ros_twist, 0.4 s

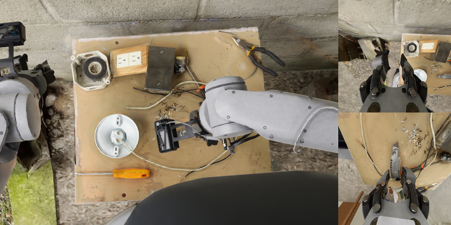R 313 -45 70, -2 13 -99, 99 15 0, 30. L 440 307 185, 58 5 -82, 9 -100 0, 27. Camera 192 38 1065, 16 -1 -99, -4 -100 0

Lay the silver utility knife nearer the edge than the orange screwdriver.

right_twist: {linear: {x: 0.000, y: 0.000, z: -0.022}, angular: {x: -0.02, y: 0.00, z: 0.00}}
right_gripper: {position: 0.052}
left_twist: {linear: {x: 0.000, y: 0.000, z: 0.000}, angular: {x: 0.00, y: 0.00, z: 0.00}}
left_gripper: {position: 0.027}
